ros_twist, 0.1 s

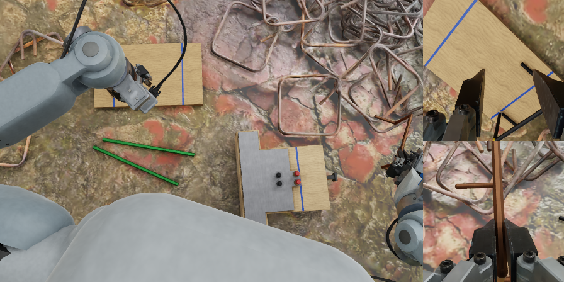R 405 -381 199, 71 -3 -71, -4 -100 0, 8. L 342 276 235, 15 -5 -99, -86 48 -16, 39. Camera 108 20 1174, 18 6 -98, 31 -95 0

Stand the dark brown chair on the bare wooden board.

right_twist: {linear: {x: -0.041, y: 0.261, z: 0.049}, angular: {x: 0.06, y: 0.01, z: 1.10}}
right_gripper: {position: 0.000}
left_twist: {linear: {x: 0.003, y: -0.173, z: 0.017}, angular: {x: -0.77, y: 0.25, z: 0.65}}
left_gripper: {position: 0.040}
